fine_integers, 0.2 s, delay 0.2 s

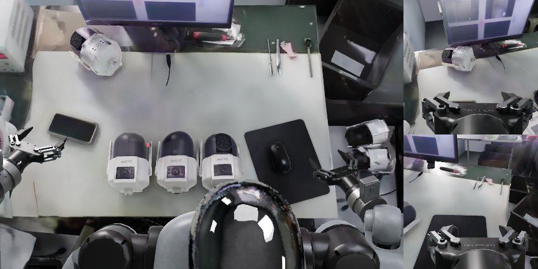R 296 -321 182, 77 24 -59, 29 -96 0, 91. L 326 473 296, 75 -23 -62, -29 -96 0, 102. Camera -15 49 1288, 32 0 -95, 1 -100 0
29649,-32058,18221,-26582,-3960,-13421,9066,32627,47270,29601,26904,-3928,13007,10180

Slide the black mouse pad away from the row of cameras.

28457,-27364,15929,-26535,-5374,-12350,6359,37234,46835,21745,28255,-2182,11962,10180
